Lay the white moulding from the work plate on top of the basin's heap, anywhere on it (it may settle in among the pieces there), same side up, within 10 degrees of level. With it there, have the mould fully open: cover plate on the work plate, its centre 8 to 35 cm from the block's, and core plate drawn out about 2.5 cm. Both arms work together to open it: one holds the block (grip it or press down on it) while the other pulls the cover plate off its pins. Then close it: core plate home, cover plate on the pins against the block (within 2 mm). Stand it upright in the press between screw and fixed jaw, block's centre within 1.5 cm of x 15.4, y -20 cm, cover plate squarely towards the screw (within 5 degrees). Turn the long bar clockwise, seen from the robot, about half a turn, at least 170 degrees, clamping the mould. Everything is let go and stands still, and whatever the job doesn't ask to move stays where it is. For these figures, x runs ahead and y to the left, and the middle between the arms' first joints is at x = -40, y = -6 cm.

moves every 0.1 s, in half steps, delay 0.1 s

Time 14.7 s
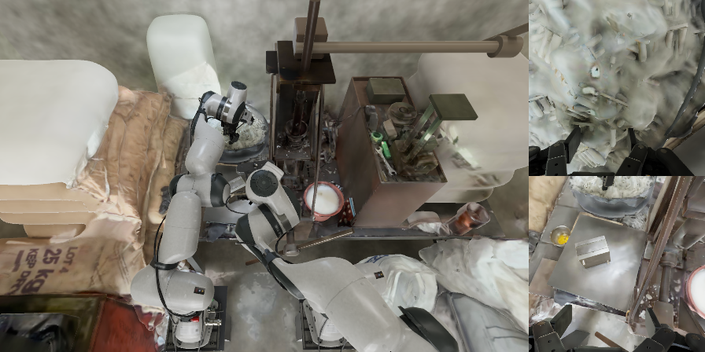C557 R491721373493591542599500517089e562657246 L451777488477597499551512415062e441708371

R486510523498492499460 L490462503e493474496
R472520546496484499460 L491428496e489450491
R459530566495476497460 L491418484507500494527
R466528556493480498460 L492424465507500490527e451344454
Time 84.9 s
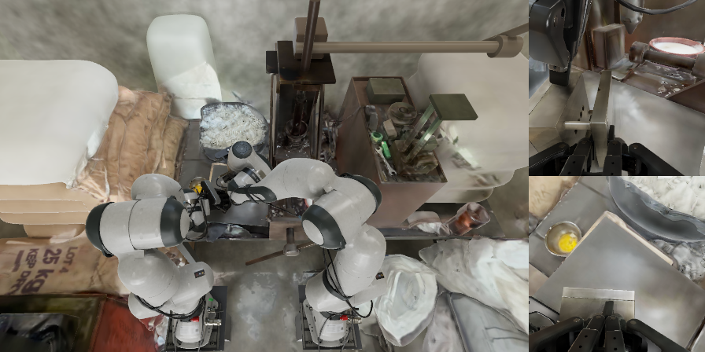C557 R465765419484595528585499552000e545650322 L464780403574550545551501414016e425645313

R509588473487496498500 L455504517496494501490
R509588473487496498500 L452504522496494499490
R509588473487496498500 L454504528496494499490
R511588472487496498500 L455504532496492499490
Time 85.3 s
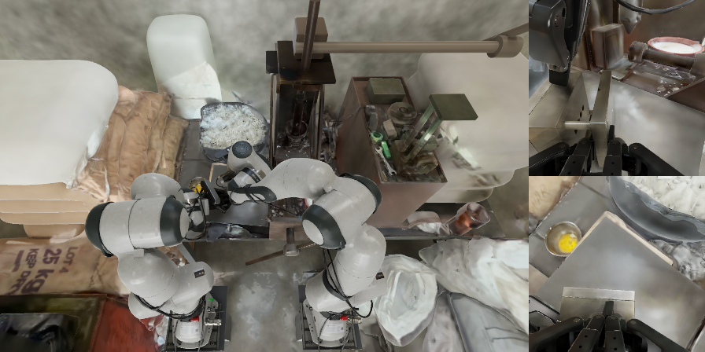C557 R465765419484595528585499552001e545650322 L464780403575550544550501413016e425645313

R511588472487496498500 L457500537498492501490
R510588470486496496500 L456500536498492501490
R510588470486496496500 L456500536498490501490
R510588470486496496500 L458498535498490501490
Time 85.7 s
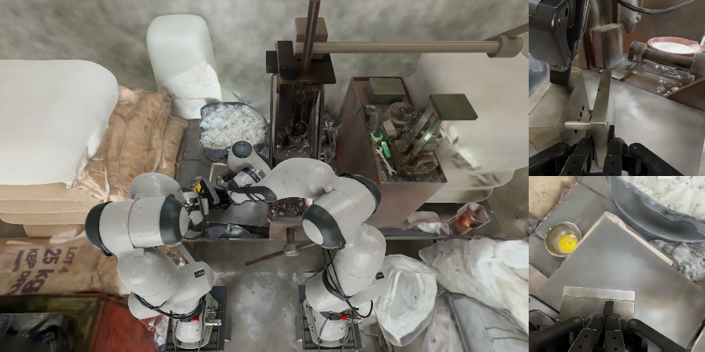C557 R465765419483595528585499552001e545650322 L464780403575550543549501413016e424645314

R510588470486496496500 L458498535498490501490
R510588470486496496500 L500500500500500500490
R510588470486496496500
R510588470486496496500 L499498498
R510588470486496496500
R510588470486496496500 L499496496
R510588470486496496500 L499496496
R510588470486496496500 L499496496
R510588470486496496500 L499496496
R510588470486496496500 L499496496
R510588470486496496500 L499496496
R510588470486496496500 L499496496
R510588470486496496500 L499496496
R510588470486496496500 L499496496
R510588470486496496500 L499496496
R510588470486496496500 L491496505500496500490
R510588470486496496500 L484496511498494501490
R510588470486496496500 L480494516498492501490
R510588470486496496500 L476492519498490499490
R510588470486496496500 L472496518498490499490
R510588470486496496500 L468500518498490499490
R510588470486496496500 L463498517498490499490
R510588470486496496500 L460498514498490499490
R510588470486496496500 L456496513498490499490
R510588470486496496500 L451496512498490499490
R510588470486496496500 L451496512498490499490
R510588470486496496500 L451496512498490501490
R510588470486496496500 L453496511498490501490
R510588470486496496500 L455496511498490501490
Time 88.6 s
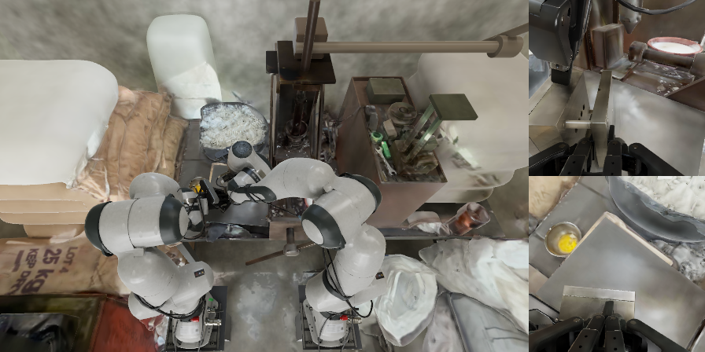C557 R465765419484595528585499552001e545650322 L463780403575550543550501413016e424645314

R510588470486496496500 L500500500500500500490
R510588470486496496500
R510588470486496496500
R510588470486496496500
R510588470486496496500
R510588470486496496500
R510588470486496496500
R510588470486496496500
R510588470486496496500
R510588470486496496500
R510588470486496496500
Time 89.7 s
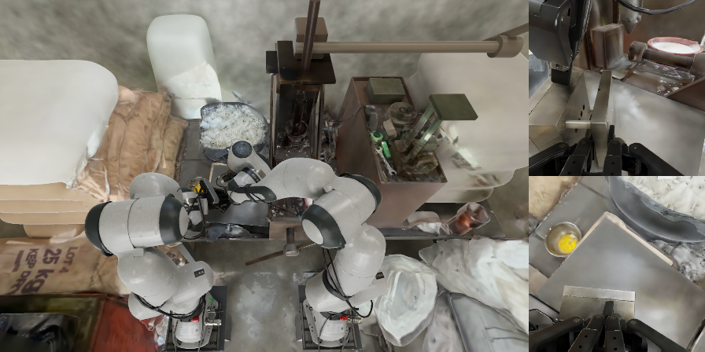C557 R465765419484595528585499552001e545650322 L463780403575550543550501413016e424645314

R510588470486496496500
R510588470486496496500 L495500510500496500490
R510588470486496496500 L493500519498494501490
R510588470486496496500 L491500526498492501490
R510588470486496496500 L489498528498492501490
R510588470486496496500 L489498532498492501490
R510588470486496496500 L490496536498490501490
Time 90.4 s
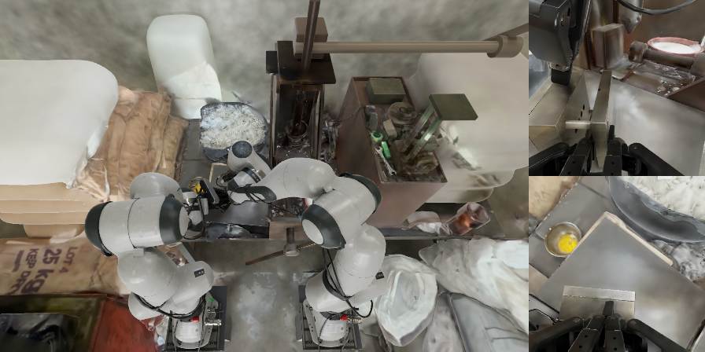C557 R465765419483595528585499552001e545650322 L463780403575550544550501413016e424645314

R510588470486496496500 L493494540498490501490
R510588470486496496500 L495492541498490501490
R510588470486496496500 L498488542498492501490
R510588468486496496500 L498486544498492499490
R510588468486496496500 L498486542498492499490
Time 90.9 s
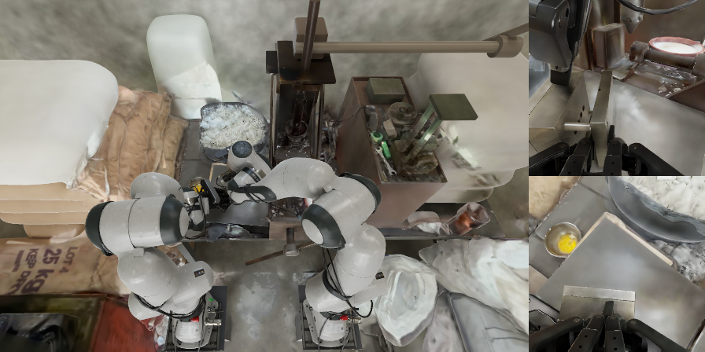C557 R465765420483595528585499552000e545650323 L464780404575550544550501414016e425645314

R510588468486496496500 L498486542498492499490
R510588468486496496500 L498486542498492499490
R510588468486496496500 L497484540498492499490
R509588466486496496500 L500500500500500500490
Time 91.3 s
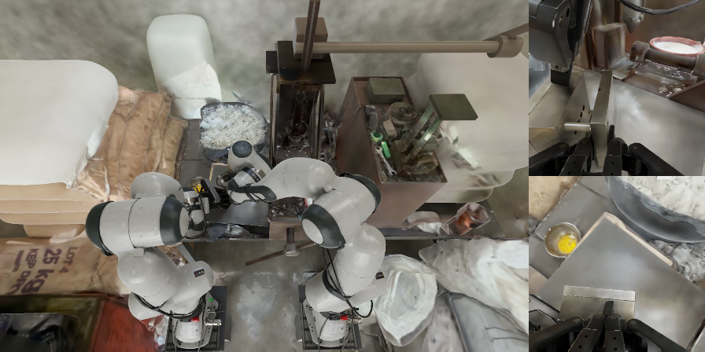C557 R465765420483595528585499552001e545650323 L464780404574550544551500414016e425645314

R509588466486496496500
R509588466486496496500
R509588466486496496500
R509588466486496496500
R509588466486496496500
R509588466486496496500
R509588466486496496500
R509588466486496496500
R509588466486496496500
R509588466486496496500
R509588466486496496500
R509588466486496496500 L495500506
R509588466486496496500 L493500510500496500490
R509588466486496496500 L492498515
R509588466486496496500 L487498520
R509588466486496496500 L484498525499494498490
R509588466486496496500 L481498528499492498490
R509588466486496496500 L481498528499492498490
R509588466486496496500 L481496528499492498490
R509588466486496496500 L481494528499492498490
R511588466486496496500 L481494528499492498490
R509588466486496496500 L500500500500500500490
R511588466486496496500
R511588466486496496500 L499498498
R509588466486496496500
R509588466486496496500 L499496496
R511588466486496496500 L499496496
R511588466486496496500 L499496496
R509588466486496496500 L499496496
R509588466486496496500 L499496496
R509588466486496496500 L499496496
R511588466486496496500 L499496496
R511588466486496496500 L499496496
R511588466486496496500 L499496496
R509588466486496496500 L499496496
R509588466486496496500 L499496496
R511588466486496496500 L499496496
R509588466486496496500 L499496496
R511588466486496496500 L499496496
R511588466486496496500 L499496496
R511588466486496496500 L499496496
R511588466486496496500 L490496501
R511588466486496496500 L483500505499504498490
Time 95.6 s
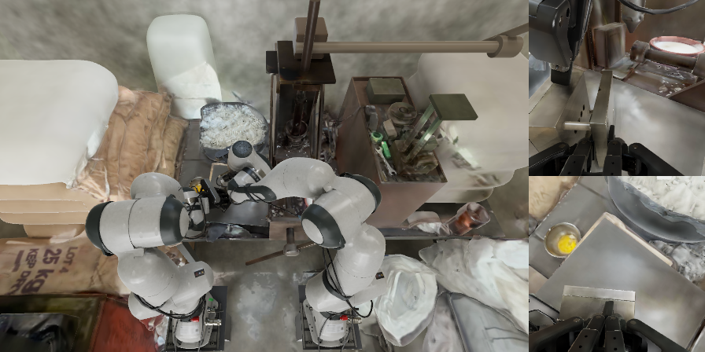C557 R465765420483595528585499552000e545650323 L463780404574551544551501414016e425645314

R511588466486496496500 L477502509
R511588466486496496500 L480506510
R511588466486496496500 L482506511
R511588466486496496500 L481510514
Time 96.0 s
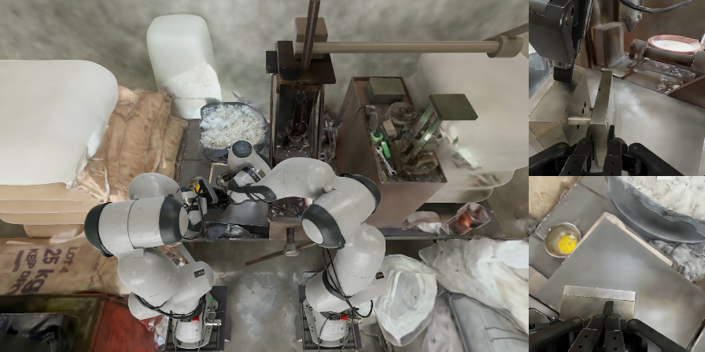C557 R465765420483595528585499552000e545650323 L462780403575551543549501413016e424645313

R511588466486496496500 L479512512
R511588466486496496500 L477516513
R511588466486496496500 L474520512
R511588466486496496500 L470522513
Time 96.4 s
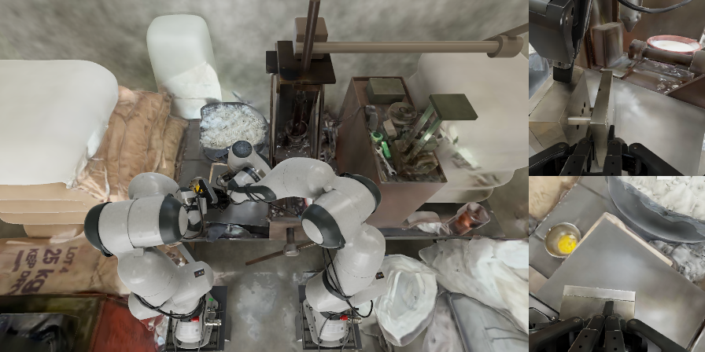C557 R465765420483595528585499552000e545650323 L462780403575550542549501413016e424645314

R511588466486496496500 L468526511
R511588466486496496500 L466528512
R511588466486496496500 L462528511
R511588466486496496500 L460528512
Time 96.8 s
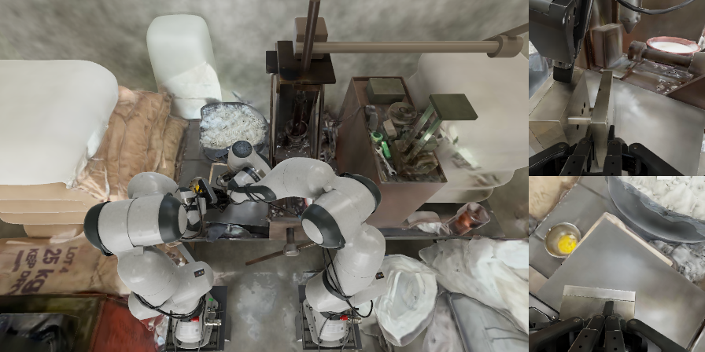C557 R465765420483595528585500552000e545650323 L462780403576549542548500412016e423645314

R511588466486496496500 L460530512
R511588466486496496500 L460532512
R511588466486496496500 L460536512
R511588466486496496500 L460536512
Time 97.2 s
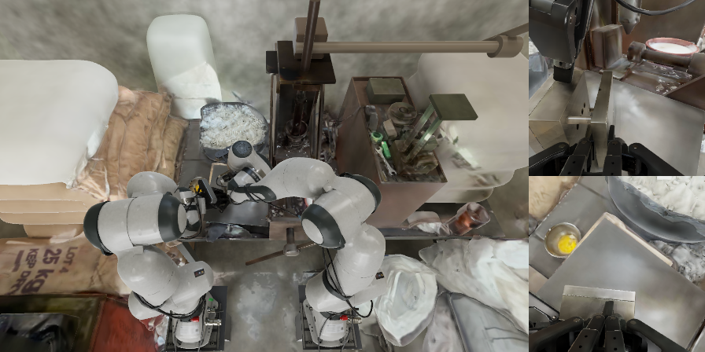C557 R464765420483595528585500552000e545650323 L462780403577549542548500412016e423645315

R511588466486496496500 L500500500500500500490
R511588466486496496500
R511588466486496496500
R511588466486496496500
R511588466486496496500
R511588466486496496500
R511588466486496496500
R511588466486496496500
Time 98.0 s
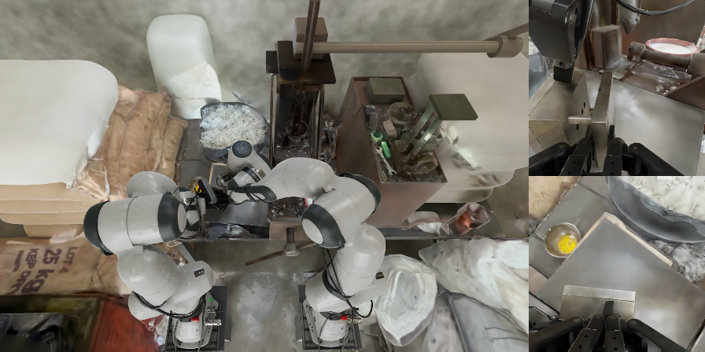C557 R464765420483595528585500552000e545650323 L462780403577549542548500412016e423645315

R511588466486496496500
R511588466486496496500
R511588466486496496500
R511588466486496496500
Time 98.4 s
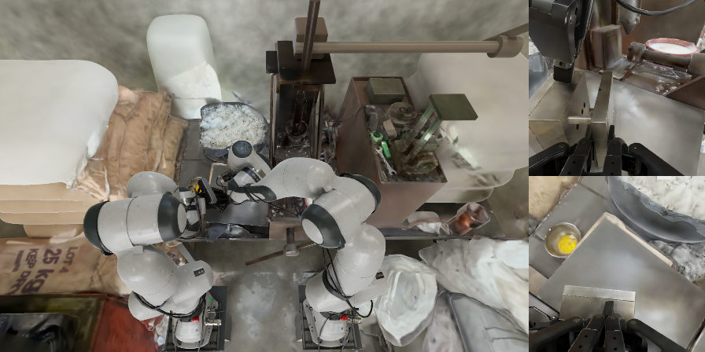C557 R464765420483595528585500552000e545650323 L462780403577549542548500412016e423645315

R511588466486496496500 L495500512
R511588466486496496500 L492504521499500502490
R511588466486496496500 L490506524
R511588466486496496500 L492510529
R511588466486496496500 L491514534
R511588466486496496500 L494516535
R511588466486496496500 L494520537
R511588466486496496500 L494520537
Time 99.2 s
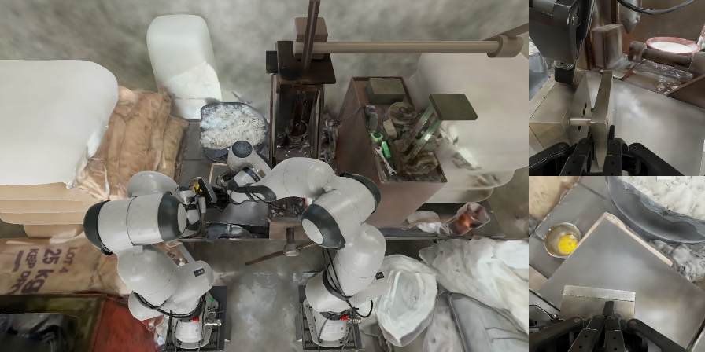C557 R464765420483595528585500552000e545650323 L462780404576549542547501412016e423646315

R511588466486496496500 L494522535
R511588466486496496500 L492526529
R511588466486496496500 L491530526
R511588466486496496500 L488526524
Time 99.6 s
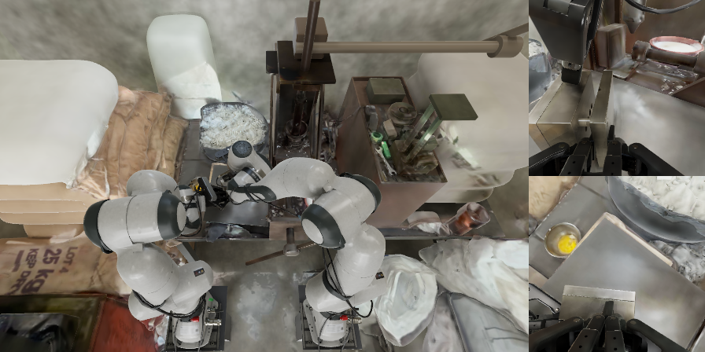C557 R464765420483595528585500552000e545650323 L461780406576549542548501412016e422646316

R511588466486496496500 L485530521
R511588466486496496500 L485530521
R511588466486496496500 L485530521
R511588466486496496500 L485528521
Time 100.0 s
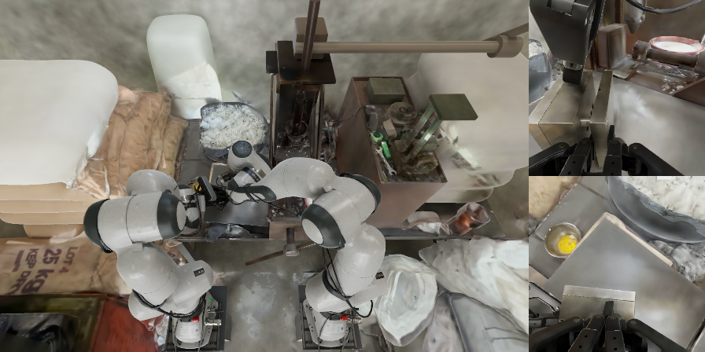C557 R464765420483595528585500552001e545650323 L461780406576549542548501412016e422646317

R511588466486496496500 L485526521
R511588466486496496500 L500500500500500500490
R511588466486496496500
R511588466486496496500
R511588466486496496500
R511588466486496496500
R511588466486496496500
R511588466486496496500
R511588466486496496500
R511588466486496496500
R511588466486496496500
R511588466486496496500
R511588466486496496500
R511588466486496496500 L501500498498500501514
R511588466486496496500 L503500495496500499505
R511588466486496496500 L503500495496500499505
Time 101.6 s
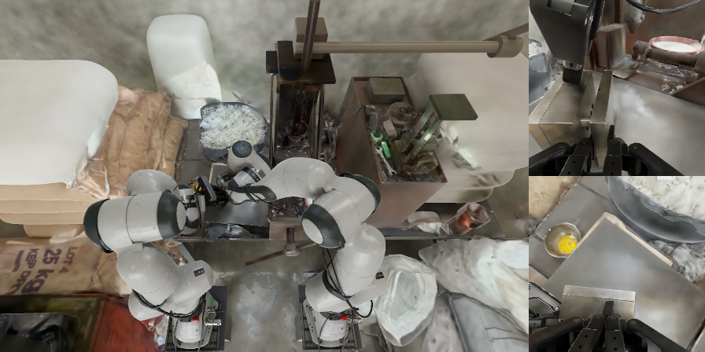C557 R464765420483595528585500552000e545650323 L461780406576550542547501412020e422646316

R511588466486496496500
R511588466486496496500 L483490492
R511588466486496496500 L468480482
R511588466486496496500 L453470474
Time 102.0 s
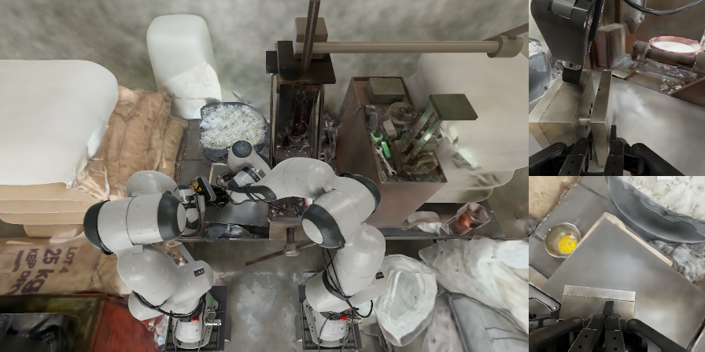C557 R464765420483595528585500552000e545650323 L459779405576551541548500412021e423645314

R511588466486496496500 L443460469
R508560477491502498500 L458466477
R505532488496506501500 L477474484
R502516493501510502500 L498486486
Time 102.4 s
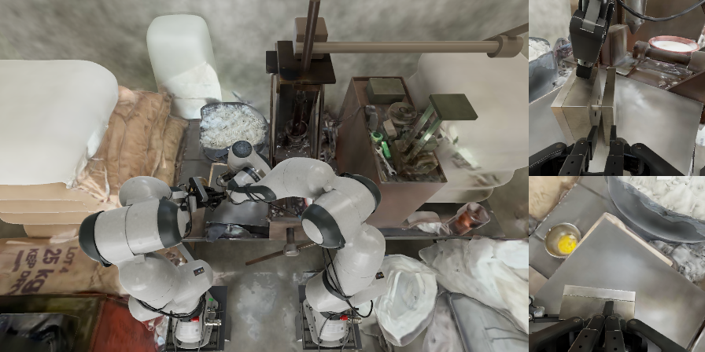C557 R464765420483595528586500551000e545650323 L451775402575551542549501413021e424644309

R503486495501508502500 L501492496499504496540
R501456496502506501500 L495492506499504496540
R501454498 L494494508499504496540
R507432481 L492492515499502496540
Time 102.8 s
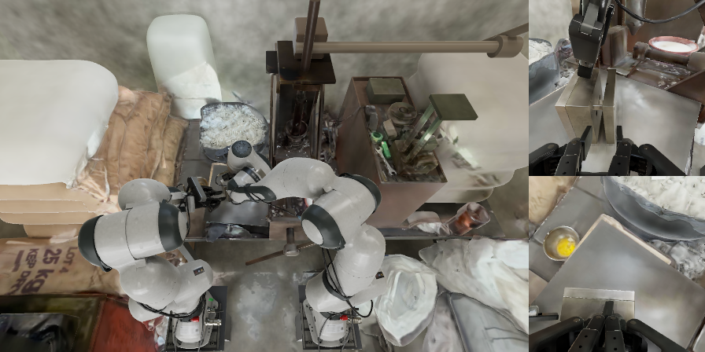C557 R464763420484594529588500548000e545649321 L451774402575552542548501413044e424644307

R510420464 L490490522498502494540
R513418452 L490490524498504494535
R522416439502500499500 L488490524498504494524
R529422429 L488492524498504494515
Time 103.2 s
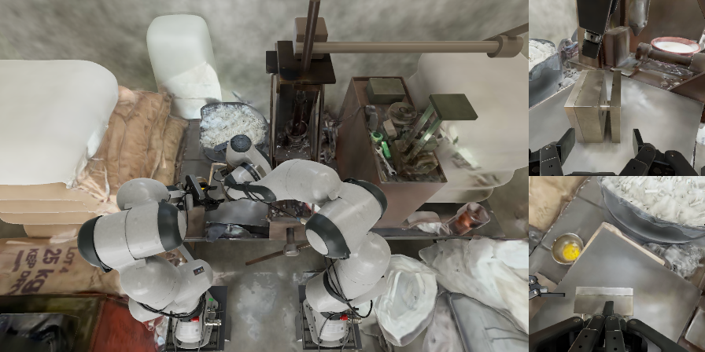C557 R464751417484594530589501546001e546646313 L449772404574552542549502413084e424644307

R538428422504500499500 L488496524498504494505
R546436416504504499500 L493500521498504494500
R555442411506508498500 L498502515498504494500
R559448408506510498500 L501506512498504492500
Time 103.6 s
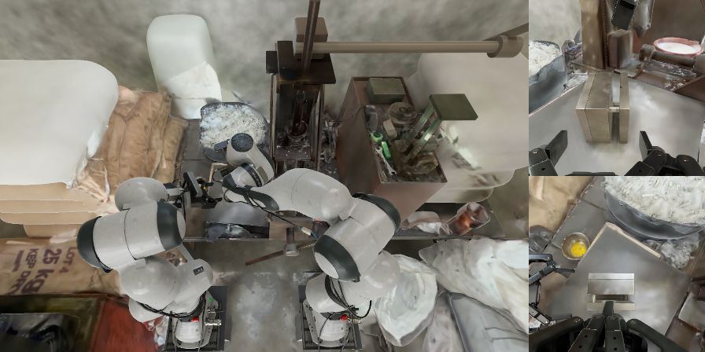C557 R467742409484594530590501544000e549644301 L447771406574552543549502413089e424644307

R565454406506514500500 L503508510498504492500
R566458406508518500500 L503508510498504492500
R569460407508520500500 L503508510498504494500
R555474430506516500500 L503506510498504494500
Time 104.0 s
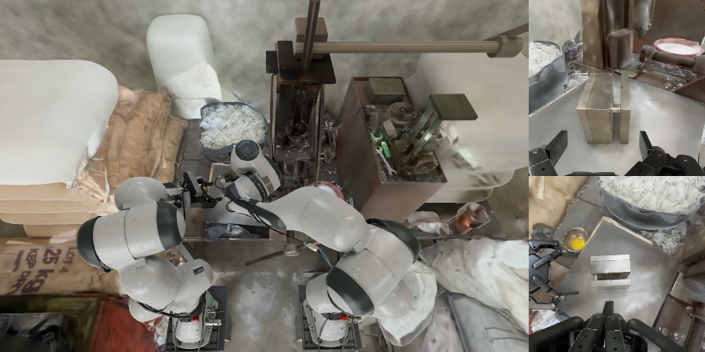C557 R474733396486593534593500537001e554643283 L447771406574552543549502413089e424644307

R555474432506516500500 L503506510498504494500
R557474429507518502500 L502506508498504494500
R556472428507518502500 L502506508498504494500
R549476438507514502500 L502506508498504494500
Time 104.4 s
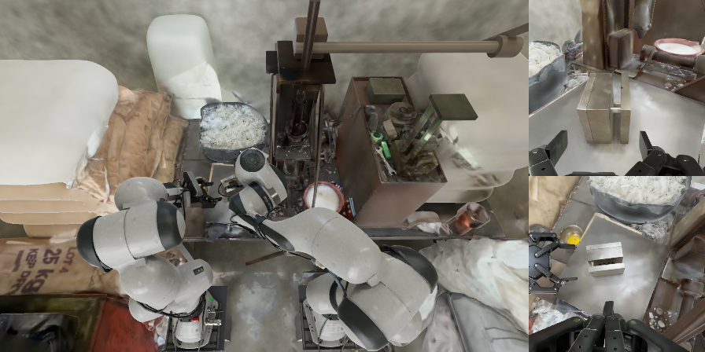C557 R480728387489593536596500529001e559646270 L447771406574552543549502413089e424644307

R547478445506514500500 L502506508498504494500
R542482452506512500500 L502506508498504494500
R538488458504512501500 L500508508498502494500
R533490463504510501500 L502508508
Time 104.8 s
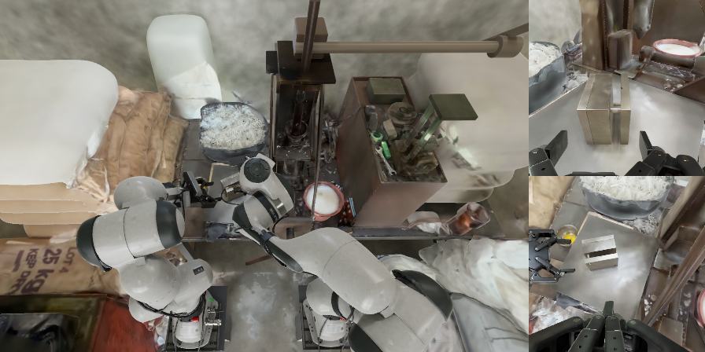C557 R485724380491592539597500523001e562649259 L447771407575551542548501412089e423644308

R528494469504508501500 L502506506
R526496474504506501500 L503502503
R522498477502506501500
R521500477502506501500
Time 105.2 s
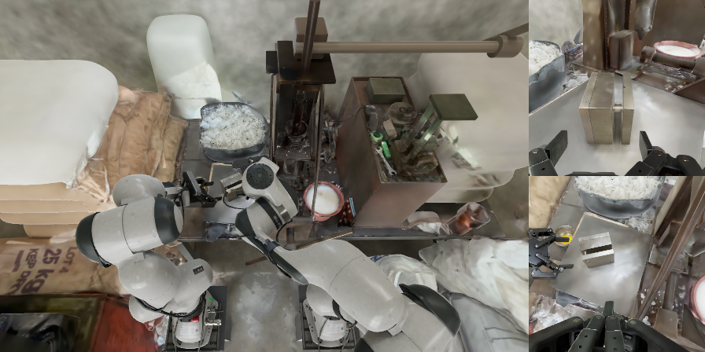C557 R488722376492591540598500520001e565652254 L447772407576550542548500412089e422644310

R519500480502506501500
R519500480502506501500
R516502485
R514504490
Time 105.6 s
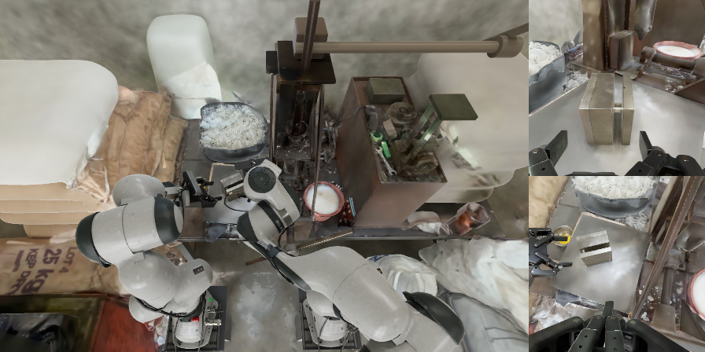C557 R489721374493591541598500518001e566654251 L447772407576550541548500412089e422644310

R510506493
R509508495
R507508496
R504504499
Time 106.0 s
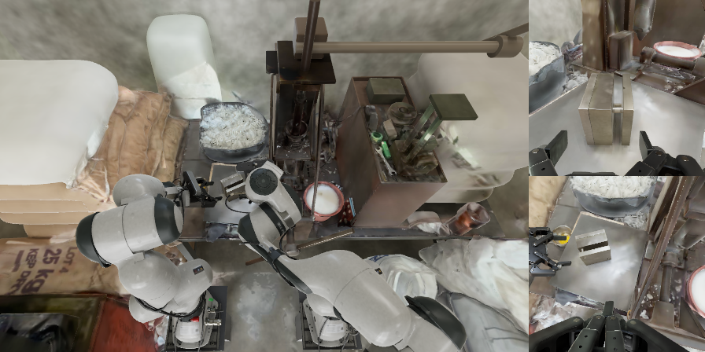C557 R490721373493591541599501517001e567654249 L447772407576550541548500412089e422644310

hold
hold
R497500503
R497500503
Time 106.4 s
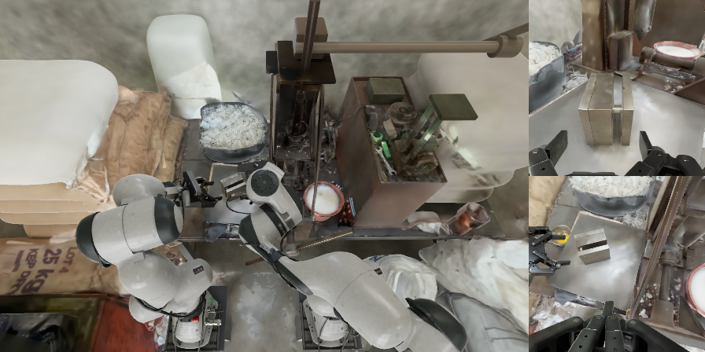C557 R491721373493591541599501517001e567655249 L447772407576550541548500412089e422644310

R497500503
R497500503
R497500503
R497500505
R499500504
R500500506
R500500506
R500500506
R500500506
R500500506
R500500506
R500498506
R499498504
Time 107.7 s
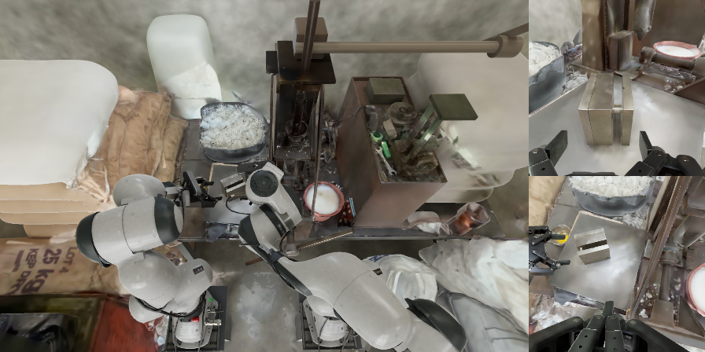C557 R491722373493591541599500516001e567655249 L447772407576550541548500412089e422644310

R499498502
R497498503
R497498503
R497498503 L512508507
R497498503 L525514514
R497498503 L533520520
L534524525
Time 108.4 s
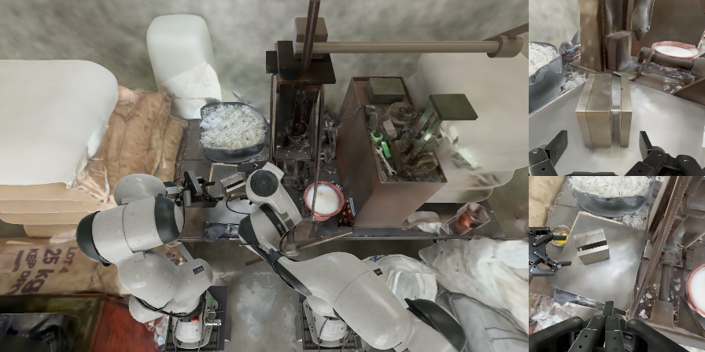C557 R491721373493591541599500516001e566655248 L450772408577549540547500412089e422645311

L532526524
L523522521
L518520518
L515518516
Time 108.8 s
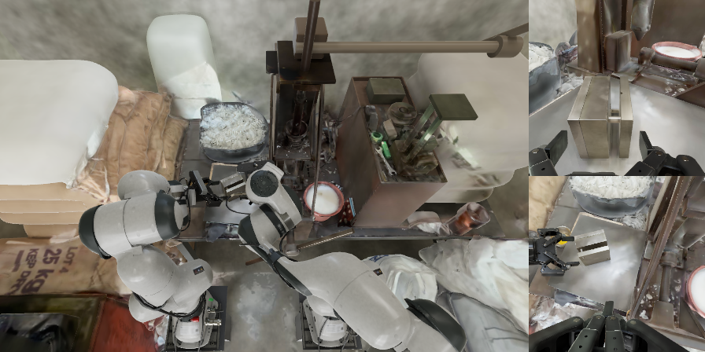C557 R491721373493591542599500517001e566655248 L454774410577549540546499411089e421646315

L515518516
L517518516
L517518516
L515518515
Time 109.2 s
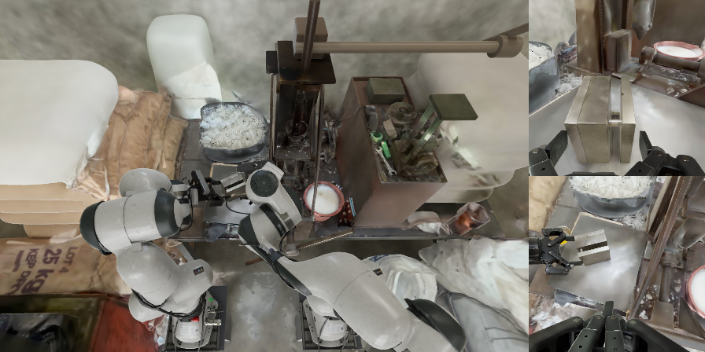C557 R491721373493591542599500517001e566655248 L455776411577549540546499411089e420646317

L510514514
L507512510
L505510509
L502508508
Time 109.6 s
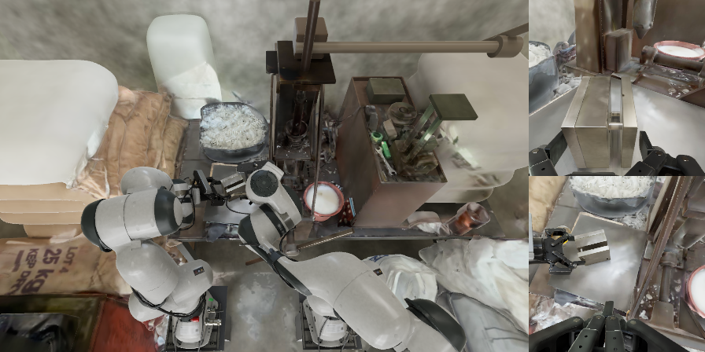C557 R491721373493591542599500517001e566655249 L457777412578549540546499411089e420647318

L502508506
L502508506
L502508506
L502508506
L502508506
L504506505
L503504503
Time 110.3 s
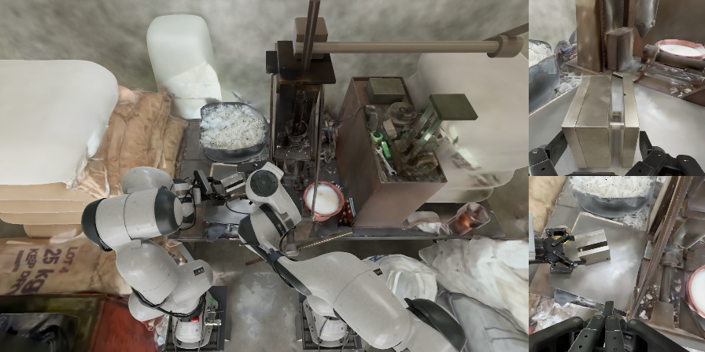C557 R491721373493591542599500517001e566655249 L457777412577550541547500412089e420647319

hold
hold
L496500501
hold
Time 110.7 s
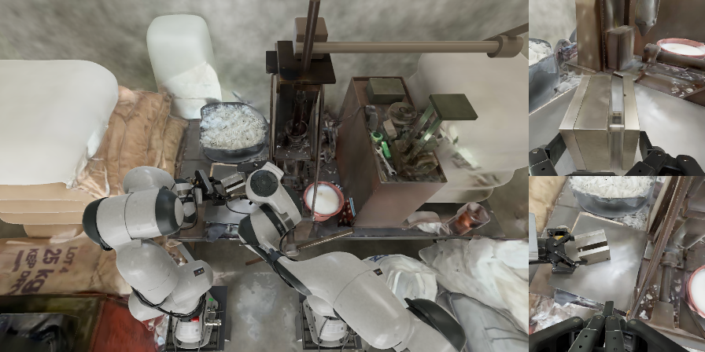C557 R491721373493591542599500517001e566655249 L457778413576550541548500412089e421647319

hold
hold
hold
hold
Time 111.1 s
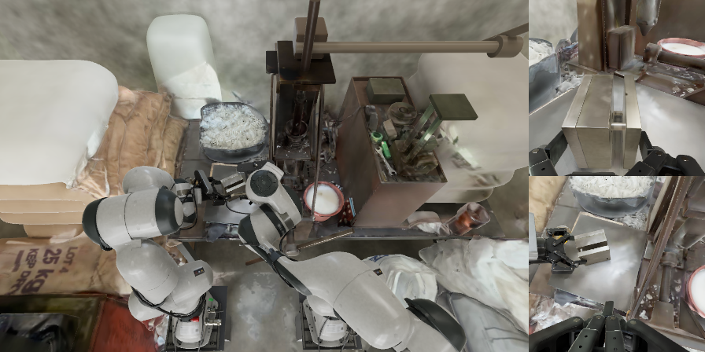C557 R491721373493591542599500517001e566655249 L457778413576550541548500412089e420647319

L502498499500502500460
L502498499500502500460
L501500498500502500460
L499500498500502500460
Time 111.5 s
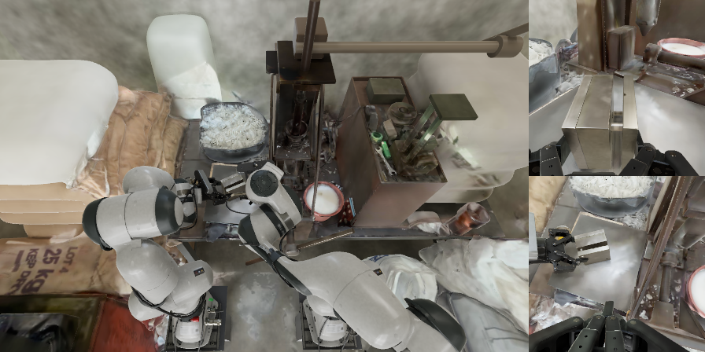C557 R491721373493591542599500517001e566655249 L457778413576550542548500412069e420647319

L505502494500502500460
L506502492498502499460
L506502492498502499460
L506502492498502499460
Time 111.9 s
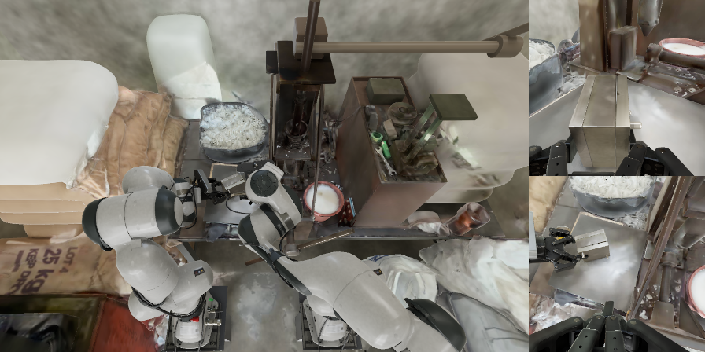C557 R491721373493591542599500517001e566655249 L456777414576550542548501412060e420647319

L506502492
L506502492
L506502492
L506502492
L506502492
L506502492
L506502492
L506502492
L506502492
L506502492
L506502492
L506502492
L530498504498506499490
L556492515495508497490
L580488525491516496490
L603486533488524495490
L615486538485526492490
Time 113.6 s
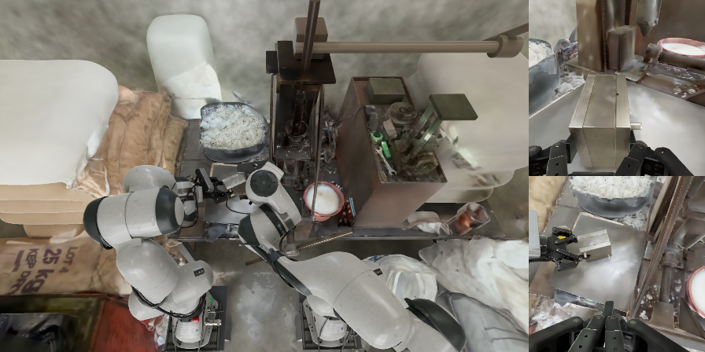C557 R490721373493591542599500517001e566655249 L460778415577552538544499410060e421648321

L619482538485524490490
L613478538482518487490
L606478536479512485490
L597480534477508486490
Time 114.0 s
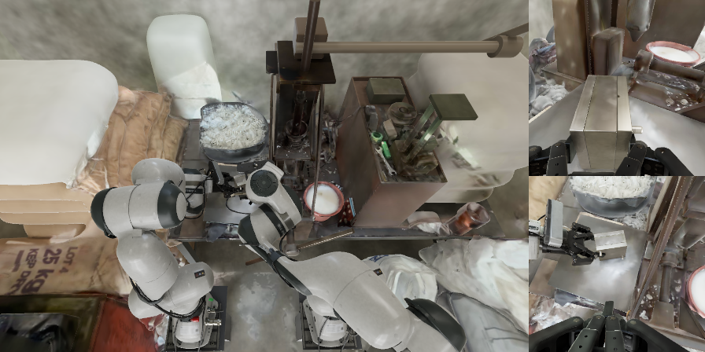C557 R490721373493591542599500517001e566655249 L472777419581552527536492407060e421650326

L594476531475506486490
L589472526478504488490
L587470521482502489490
L583474513487502489490
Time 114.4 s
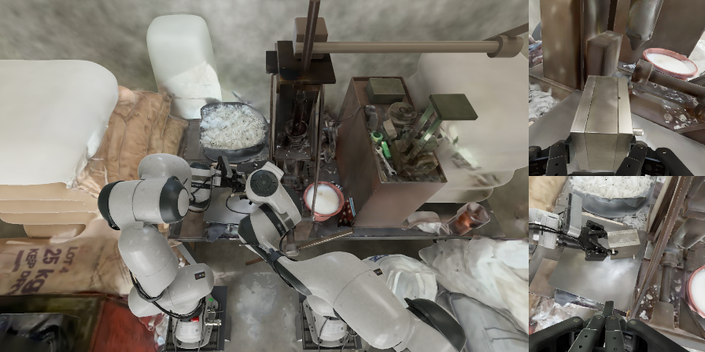C557 R490721373493591542599500517001e566655249 L482777422583552520533484407061e422652331

L582478510489500491490
L577480507491500492490
L573478506493498492490
L566482506493498492490
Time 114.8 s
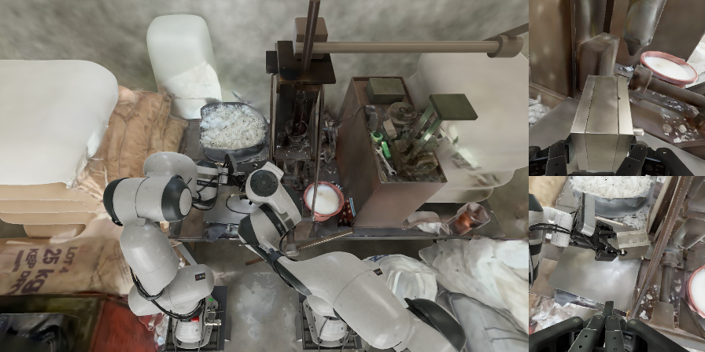C557 R490721373493591542599500517001e566655249 L489777423584552518531481407062e423653334

L556480505493496492490
L545478506493498492490
L545474504493498492490
L545474504493498492490
L545472504493498492490
L548474501500498494490
L551474498507498496490
L555474495516500497490
